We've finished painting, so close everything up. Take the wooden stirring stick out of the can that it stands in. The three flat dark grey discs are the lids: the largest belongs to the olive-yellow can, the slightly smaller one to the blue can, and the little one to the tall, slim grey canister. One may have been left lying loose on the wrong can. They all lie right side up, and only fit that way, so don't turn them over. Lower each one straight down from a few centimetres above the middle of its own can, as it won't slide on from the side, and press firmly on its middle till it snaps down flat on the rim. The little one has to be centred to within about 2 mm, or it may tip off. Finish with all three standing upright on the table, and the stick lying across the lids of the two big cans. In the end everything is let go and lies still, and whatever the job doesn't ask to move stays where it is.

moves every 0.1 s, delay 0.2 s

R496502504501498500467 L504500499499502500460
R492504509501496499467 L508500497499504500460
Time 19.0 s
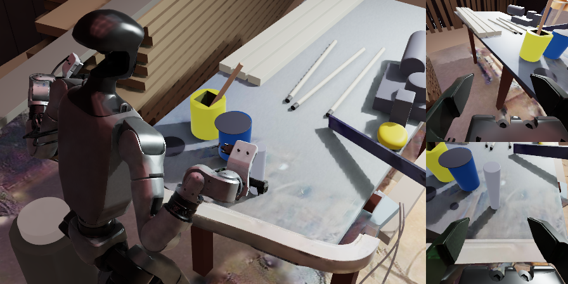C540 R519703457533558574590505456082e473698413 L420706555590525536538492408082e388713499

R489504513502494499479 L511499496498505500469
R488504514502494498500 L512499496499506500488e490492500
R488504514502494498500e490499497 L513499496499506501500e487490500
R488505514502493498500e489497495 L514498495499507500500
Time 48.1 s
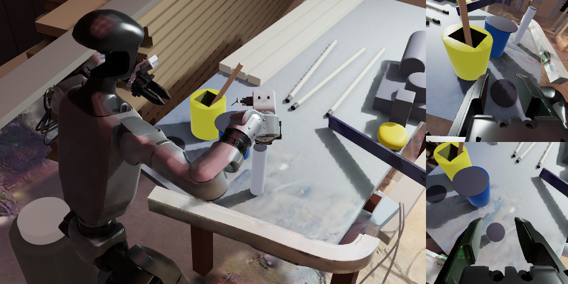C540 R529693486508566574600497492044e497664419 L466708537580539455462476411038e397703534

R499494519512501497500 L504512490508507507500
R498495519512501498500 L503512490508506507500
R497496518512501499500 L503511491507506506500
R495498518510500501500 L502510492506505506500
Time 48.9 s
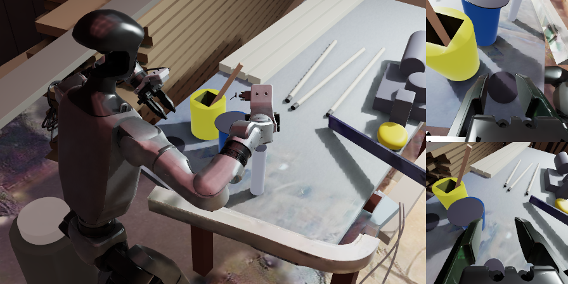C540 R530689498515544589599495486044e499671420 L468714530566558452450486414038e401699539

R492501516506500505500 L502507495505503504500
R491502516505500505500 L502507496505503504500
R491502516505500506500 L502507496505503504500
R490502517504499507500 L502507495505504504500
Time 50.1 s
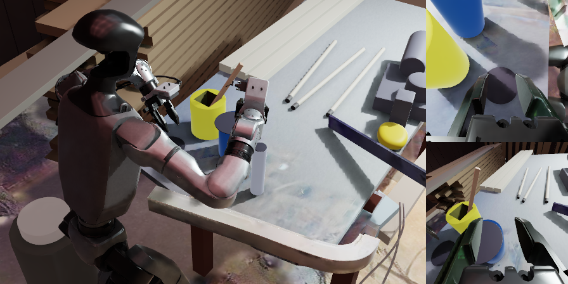C540 R523691516510530595597519484044e504682430 L470720524549575455439492421038e410696543

R490501516504499507500 L502506495505503504500
R490500517504499507500 L503507495505503504500
R490500517504499506500 L503506496506504504500
R489499517504499506500 L503507496506504504500e512492504
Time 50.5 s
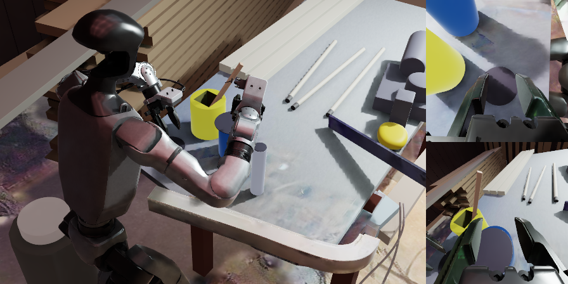C540 R521692521509527596595528484044e505686434 L471722522543580457435494424038e414695545

R490499516505499506500 L503507497505503504500
R490498515505499506500 L502507494503503504500
R491498514504499505500 L502506495503503504500
R492496513504499504500 L502504496504503503500
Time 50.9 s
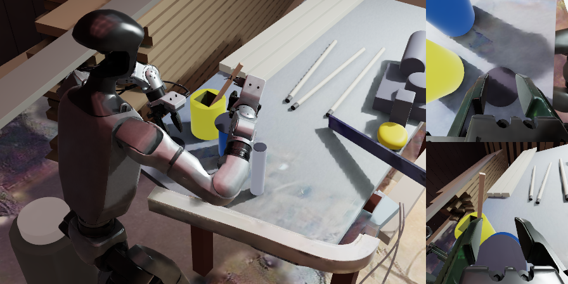C540 R519693526507524597592535485044e505689438 L472724521538584461433496426038e417693546

R492496512504499503500 L502502499503501502500
R492496511504499503500
R492496510504499503500
R493495510503499502500 L502499501e499493503
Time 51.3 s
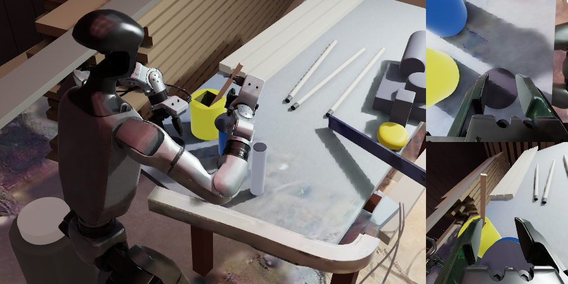C540 R517694530507521598590541485044e505691441 L472725520533586462430495428038e420692546

R493495509503499502500 L503499500e499493503
R493495508503499501500 L501499498
R493495507503499501500 L501499498
R493494507503498501500 L501499500
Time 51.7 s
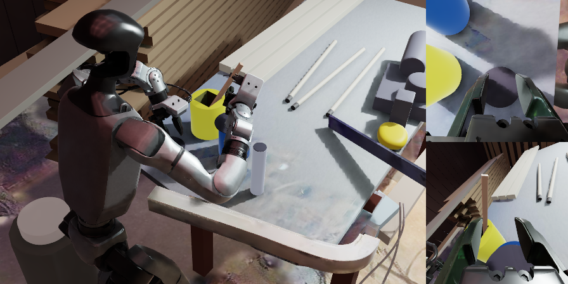C540 R516695532506519598588544485044e504693443 L472726520534587464431497428038e420691546

R493494507503498501500 L502499500
R493494507503498501500 L502499500
R493494507503498501500 L502499500
R494494507503499500500 Le499493502
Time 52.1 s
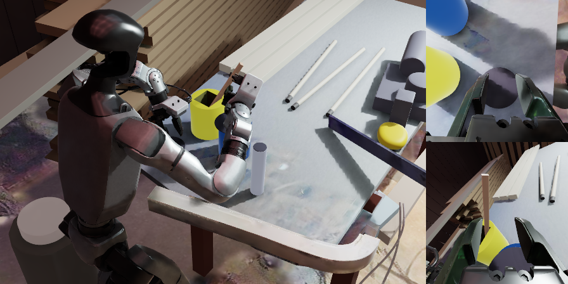C540 R515695534506518598587548486044e504694445 L472726520534587463431497428038e420690547

R494494507503499500500 Le498493503
R493493507503499500500
R493493506503498501500
R493494506503498501500
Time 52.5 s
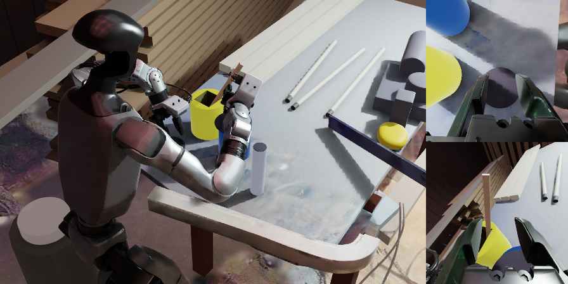C540 R515695535506517598586549486044e504695446 L472725520534587464431497428038e420689547

R493494507503498501500
R492493507503498500500
R493493505503498499500
R494493503502498499500 Le498495502
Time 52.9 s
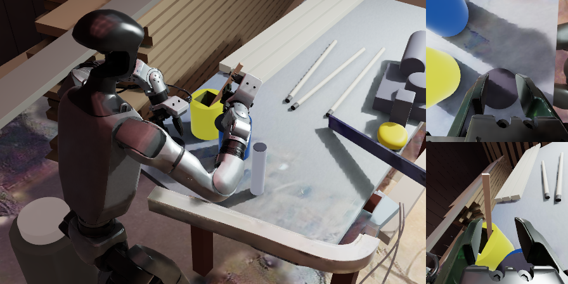C540 R514695537506516599585552487044e503696447 L473725520534587463431497428038e420688547

R495492503 Le498496502
R494493503
R494493502
R494493502
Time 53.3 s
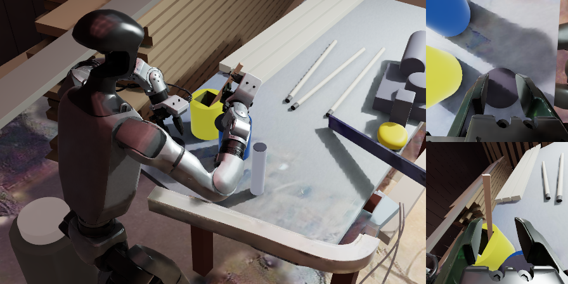C540 R515695537506516599585551487044e503696448 L473725520534587464431497428038e420687548

R494493502502498499500
R494493502
R494493502502498499500
R494493502
R494493502502498499500
R495494502
R496496502
R497496501
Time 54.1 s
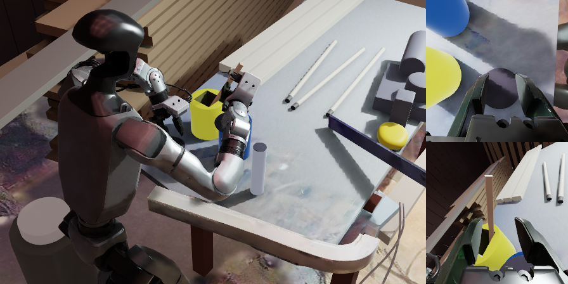C540 R514695538505515599585551488044e503696448 L473725520534587463431497428038e420688548

R497497501
R497497501
R497497501
R497497501
R498497501
R498497501
R498497501
R498497501
R498497501
R498498501
R498498501
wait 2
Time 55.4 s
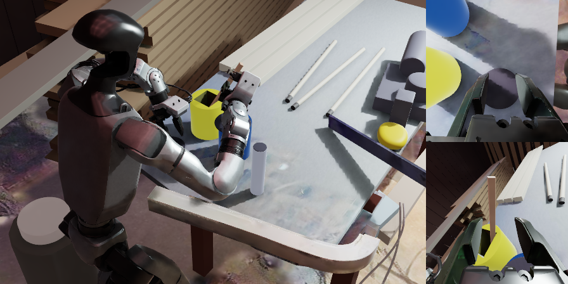C540 R513694538505514599585551489044e503696448 L473725520534587463431497428038e420688547

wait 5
R499500504
R498499509501500500500
R499499511
R501501510501501500500
R502501508
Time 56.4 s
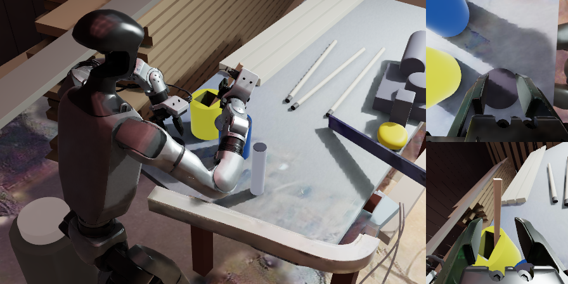C540 R512693540503513599585552491044e503696450 L473725520534587463431497428038e420688547

R502502508
R502502507
R502503507
R502502506
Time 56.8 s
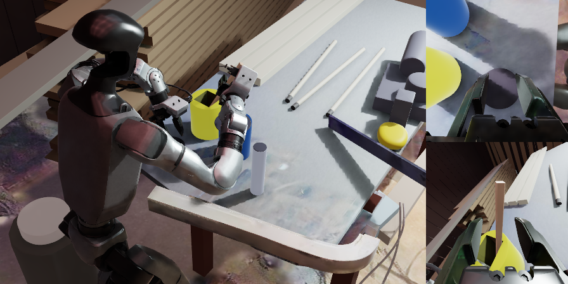C540 R512692543504512599585552491044e503696453 L473725520534587463431497428038e420688547

R502502506
R502502505
R501502505
R501502504
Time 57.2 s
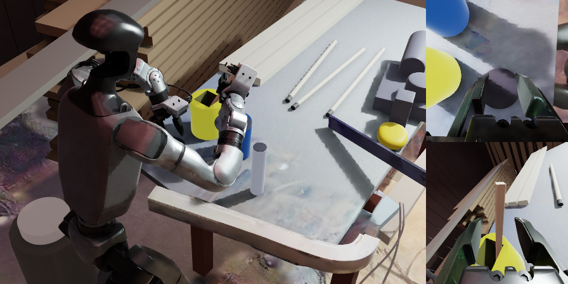C540 R512693545504512599585552491044e503696455 L473725520534587463431497428038e420688547

R501502505
R502502505
R501501505
R501502504
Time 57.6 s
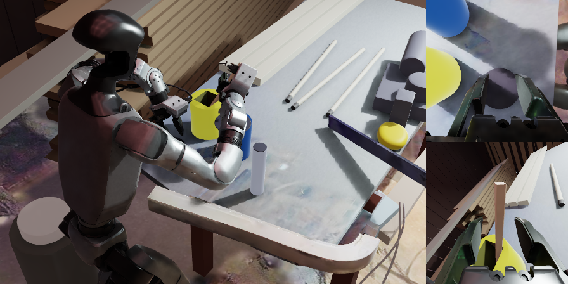C540 R512693547504512599585552490044e503696457 L473725520534587463431497428038e420688547

R501502504
R501502504
R501501505
R501501504
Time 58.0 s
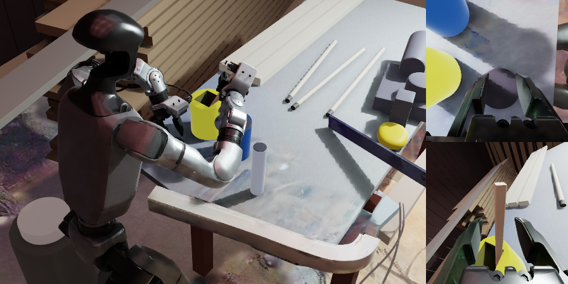C540 R512693549504512599585552490044e503696458 L473725520534587463431497428038e420688547

R501501503
R501501501
hold
hold
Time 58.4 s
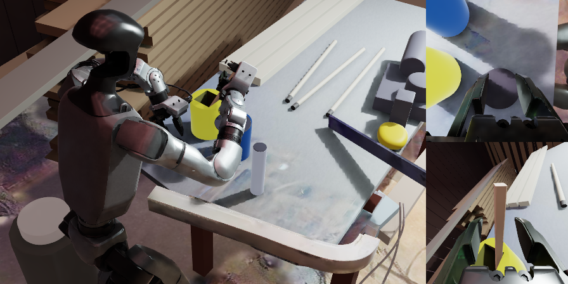C540 R512694550504512599585552490044e503696459 L473725520534587463431497428038e420688547

hold
R501500501500500499460 L502505499
R501500500500500500460 L504511498500500499500
R501500500500500500469 L505515497
R500500500500500500488 L506513499
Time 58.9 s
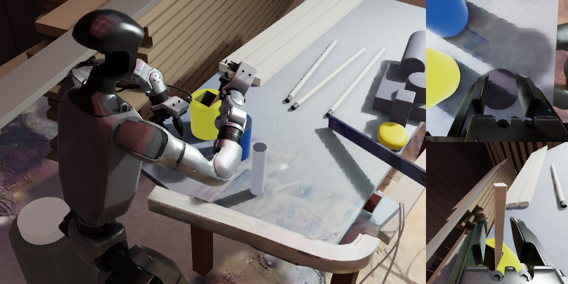C540 R512693550504512599585552490012e503696459 L473727519533586462430495428038e420689547

R500501500500500500488 L505513499
R501501500500500500488 L505514499500499499500
L505516499
R500495500501499499490 L504512500
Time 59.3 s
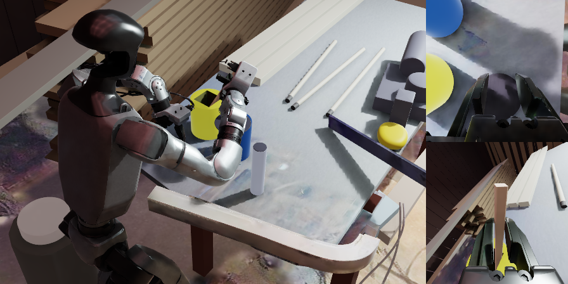C540 R512693550504512599585552490012e503696459 L474731518534586462431496428038e421691546

R498489500501498497490 L502509502
R497483499502497495490 L500508502
R497480499503497495490 L500508501
R498482499502497496490 L500507502
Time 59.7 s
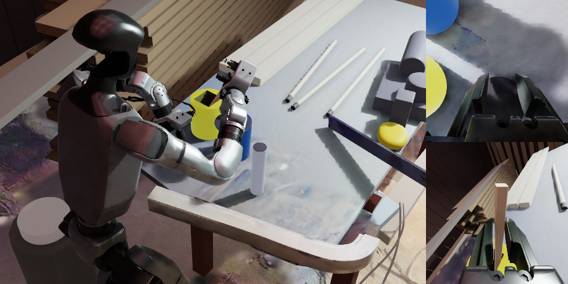C540 R511691550502511599587549492012e503695460 L475736517535585461431495428038e420693545

R498482499502497496490 L500505502
R498482498502497496490 L498504502
R498481498502497496490 L497504502
R498481499502496496490 L497504502
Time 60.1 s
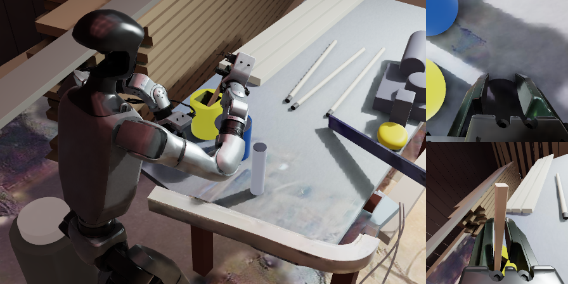C540 R511686550500509600589545496012e505692460 L475736517536585461430497428038e420694545

R498481499502496496490 L497504502
R499488499502498498490 L497504502
R501488498501499498490 L495504504
R501485498501499498490 L494504505
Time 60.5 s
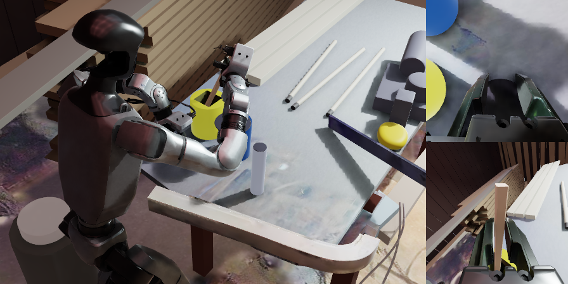C540 R509680550495507600592540501012e506689461 L475736517536585461430497428037e420694545

R500482499501498498490 L492504507
R500482499502498499490 L491504508501499503500
R501482498501498499490 L490504509502499503500
R502482498501498498490 L490504508501499503500
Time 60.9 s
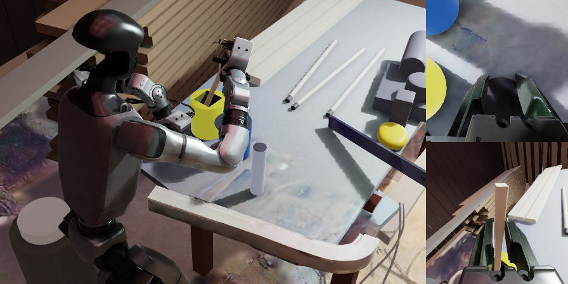C540 R509675550493506600593538504012e507687462 L475736518537584461430497428037e419693545

R502482498 L490504508501499503500
R502488499 L492503506
R502488498501499500490 L492504506501499502500
R503485499501499499490 L492504507
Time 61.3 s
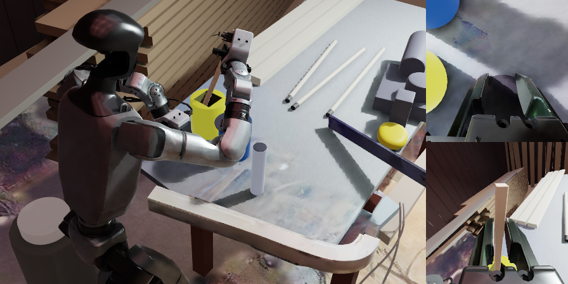C540 R508669550490505599593535507012e508683463 L473736520537585461430497428037e416692546

R502482499 L491504508501498502500
R502482499501499499490 L490504508501498503500
R502483498501499499490 L490504508501498503500
R503482498501499499490 L490504509501499503500
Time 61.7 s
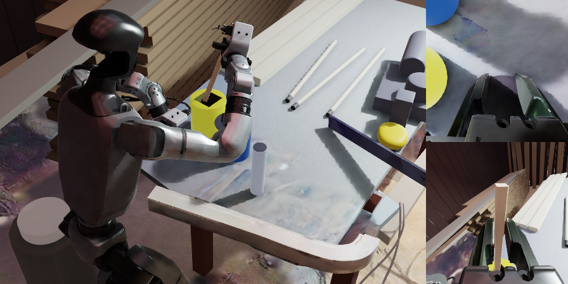C540 R508664550489504599594533509012e509680464 L472736521537584461430498428037e415692546

R503482498501498499490 L490504509501499503500
R503484498 L491504508501499503500
R507486497501500498490 L491504507501498503500
R510487496501500497490 L490504508501498503500
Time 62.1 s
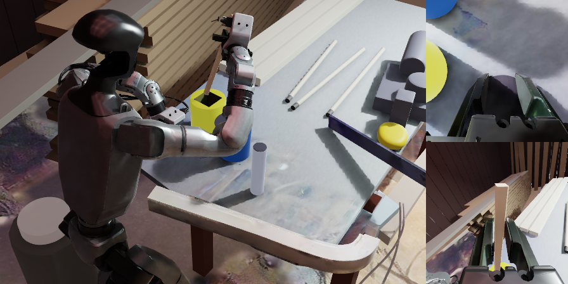C540 R508658550486503599594531512012e509676465 L470736522537584461430497429037e412690546

R514486495501501496490 L489503509501498503500
R515488495500501496490 L489504510501498503500
R514489495499501496490 L489504509
R515489495500501496490 L490504509
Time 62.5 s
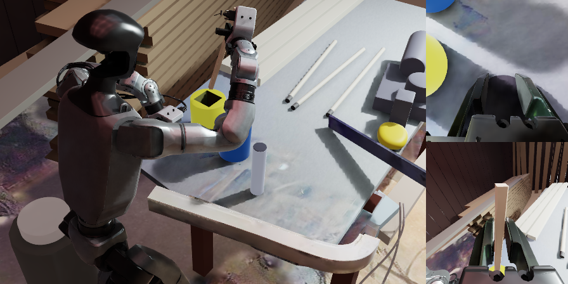C540 R510653549485502599595528514012e510672465 L469736524537585461430497428037e411689546

R513491495500501497490 L490504508
R515497495500502497490 L491504508
R517499494500503496490 L490503508
R520501493500503495490 L490503509
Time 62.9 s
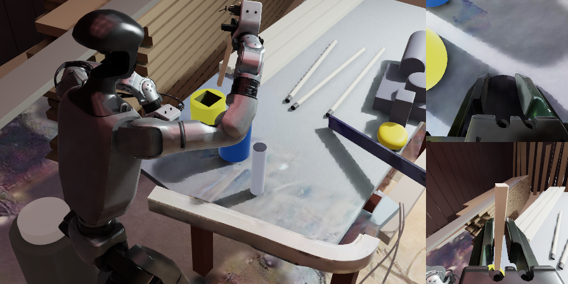C540 R514650547485502599596523514012e510668464 L467736525537584461430497428037e408688546

R520501493500503495490 L490503508
R520501493500503495490 L491503508
R519500493500503495490 L491503508
R520500493501504495490 L491503509
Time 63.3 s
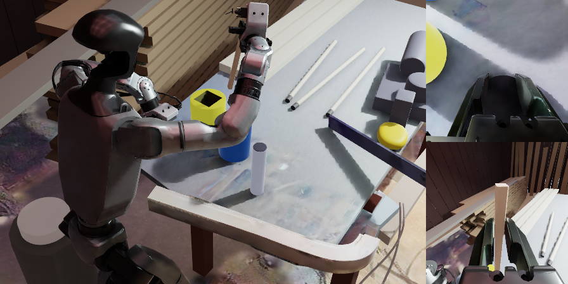C540 R520651545487503599598518512012e511667463 L465736527536585461430497428037e406687546

R518500494501503496490 L491503508
R518500492501503496490 L491504509
R519503491499504496490 L491504509
R518501489500504495490 L491503509
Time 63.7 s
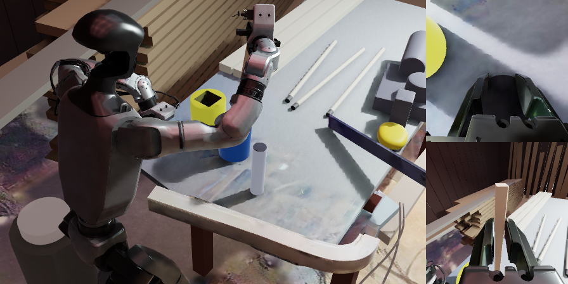C540 R524651544490503599599513510012e511667461 L464736528537584461430497428037e405686546

R519504489500503496490 L491503510502498502500
R519504489500503496490 L491503509501498502500
R519504490500504496490 L491504509
R519504489500504496490 L491503509501499503500
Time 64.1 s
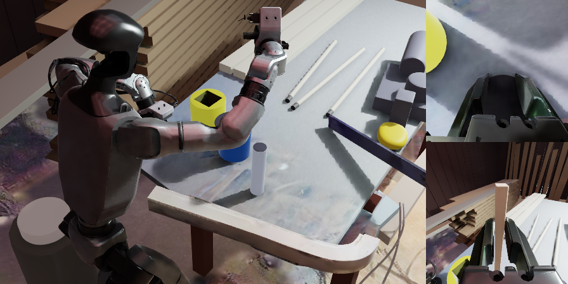C540 R530651540492503600599507507012e511666459 L462736529537584461430497428037e403685546

R518504490500503496490 L491503509502499503500
R517504488500503496490 L492504508502498503500
R516505487499503496490 L494504506501498502500
R515504485500503496490 L495504505501498502500
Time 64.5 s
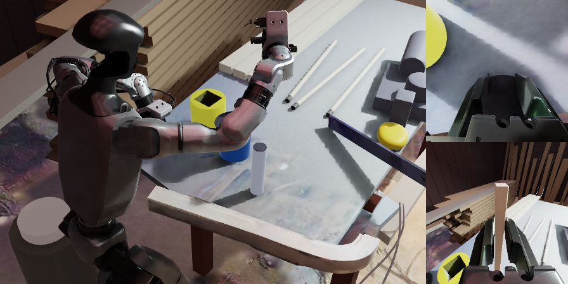C540 R535652537495503600600502505012e511667458 L461736531536584461430497429037e402684546

R515504486500503497490 L495504505501498502500
R515504485500504497490 L494504505501498503500
R515502485501504496490 L494504504501498503500
R515502484501503496490 L494504504501498503500
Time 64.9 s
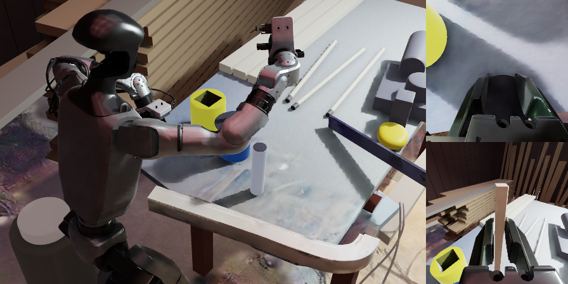C540 R538654534497504600600498503012e512667455 L461736531537584461430497429037e401684546

R513501487501502496490 L494504505501498503500
R513502485500503496490 L496498503501498503500
R513503484500503496490 L497493502501498503500
R512503482500503496490 L499488501501498502500
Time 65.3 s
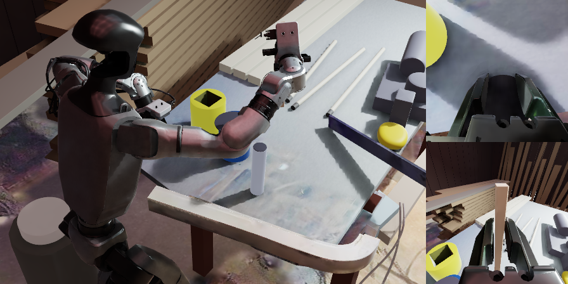C540 R542655529499503600600493501012e512668452 L461736531537584461430497429037e402684546

R511502483501503496490 L503484498
R512502482501503497490 L505482497
R511501483501503496490 L504482497
R511501483501503496490 L503482497
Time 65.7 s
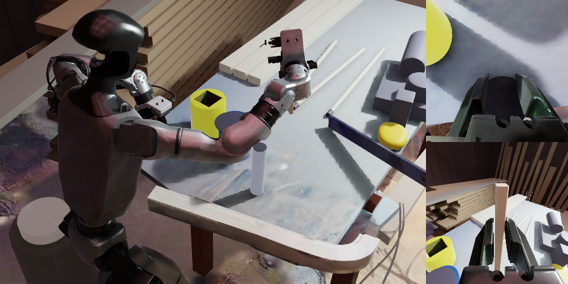C540 R546656524502504600599489498012e512669450 L461733532535586463431497427037e402682546

R512502483500503497490 L503484497
R510502483500503497490 L505484496499500498500
R511502482501503497490 L507485495
R510503481501503496490 L508484494498499497500
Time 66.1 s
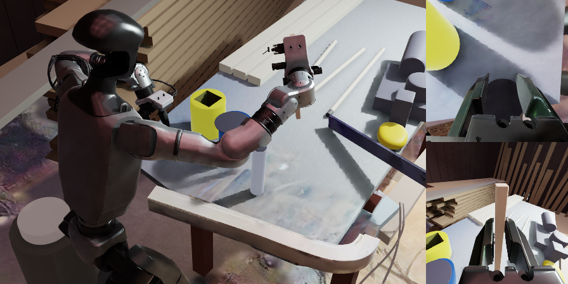C540 R548657519504503600599485497012e511670446 L462728531536586463432497427037e404681547

R509501482501502496490 L509484494498499498500
R511502481500503496490 L508484494498499498500e508504502
R511502481500503497490 L509484495e509505502
R511503481500503497490 L509484496499499497500
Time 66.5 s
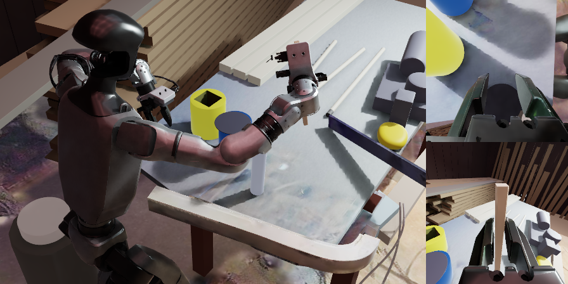C540 R550659515505503600598481495012e511671444 L465723529538584461432497427037e405681548

R510502482501503497490 L508485497
R510502482501503496490 L508486495498499498500
R510502481501503496490 L509486495498499498500
R511502480500504496490 L510486495498499497500
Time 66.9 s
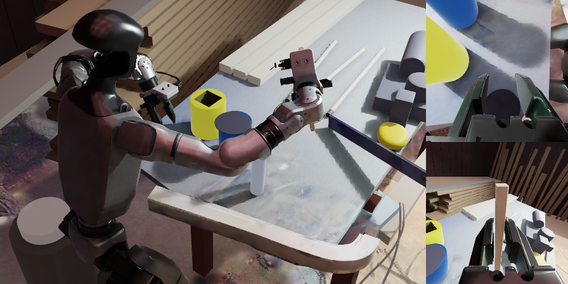C540 R553660510507502600597478494012e510671442 L467719527539583460432497427037e409682548

R511502480500504497490 L510485495498499497500
R511502480500504497490 L510485495498499497500
R510503480500503496490 L510485496498499498500
R510503480500503496490 L510485496498498498500
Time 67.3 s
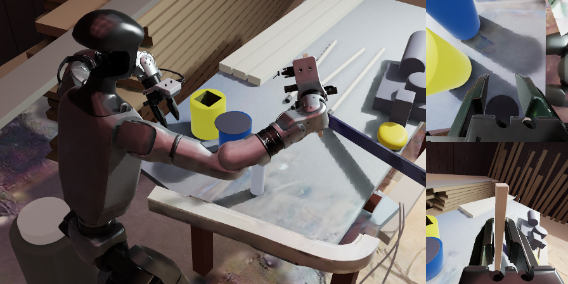C540 R555661505509501600596474492012e510672440 L470715524541581458432497427037e412682549

R510503481500503496490 L509486496
R508502486500503498490 L509487496499498498500
R505501491 L511487496
R503501494 L512487496499498498500
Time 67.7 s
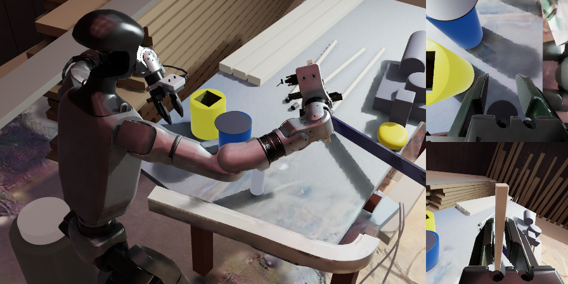C540 R558662500510500599595470490012e510672439 L474711522543579458433497426037e417681549

R503500495 L512487496498498498500e511489501
R503500495 L512487496498498498500e509487501
R503500495 L512487495
R503500496 L512488493498499499500
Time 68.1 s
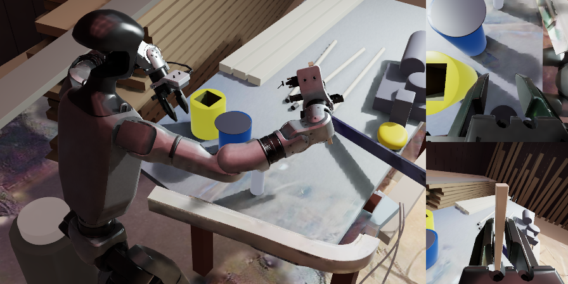C540 R558663499511500599595470490012e510672439 L478706521546578458434499424037e422680549

R503500496 L509491496
R503500496 L510492497499498500500
R502500496 L514491498500497500500e510486499
R502499496 L517491497e512483499
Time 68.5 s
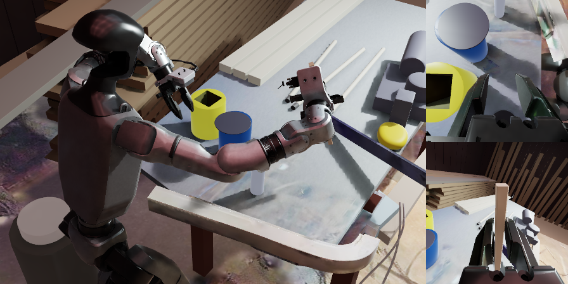C540 R558663499511500599595470489012e510672439 L482703519547578457435497424037e427677549

R502499496 L516494497499498501500
R502500496 L516495496499498501500
R502500496 L516493496499497500500
R502500496 L516492497500497500500
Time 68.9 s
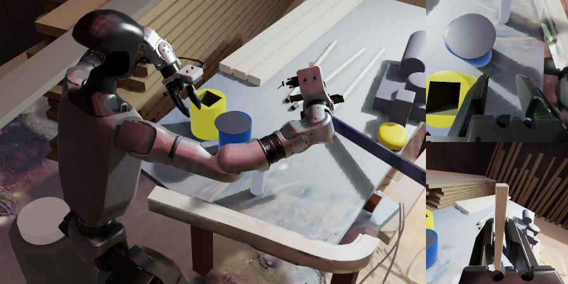C540 R558663499511500599595470490012e510672439 L487701518547578459437498423037e431673548

R503499496 L513493499e508486497
R503500496 L514495500501498501500e508483496
R503500495 L515497500500497501500
R503500496 L518499498500497502500
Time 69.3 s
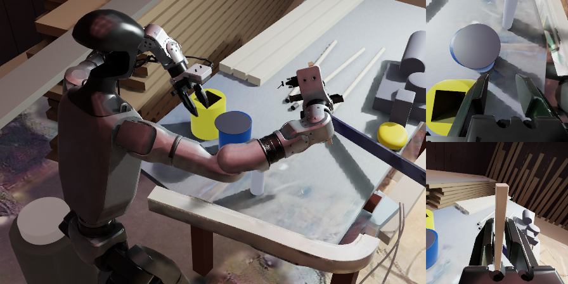C540 R558662499511500599595470490012e510672439 L492700517548579461439498421037e436671546

R503500496 L518498499501497502500
R503500496 L519497500502497501500
R502500496 L519497503502496501500
R502499496 L518497503502496501500e512487490
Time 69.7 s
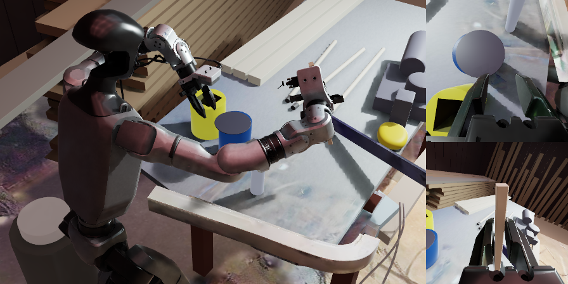C540 R558663499511500599595470489012e510672439 L498700516546581463441496419037e441667544

R502499496 L516496503502497501500e510486491
R503500496 L515497501501497501500
R503499496 L513499498
R503499496 L513497500501498500500
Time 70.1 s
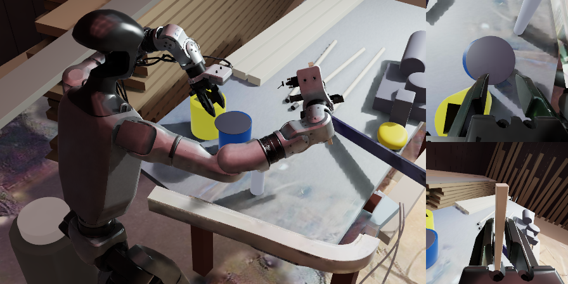C540 R558663499511500599595470490012e510672439 L502700517545583467444498417037e445664541

R502499496 L513496502502498500500
R502500496 L512495502
R502499496 L511496502502498499500
R503500496 L511495502
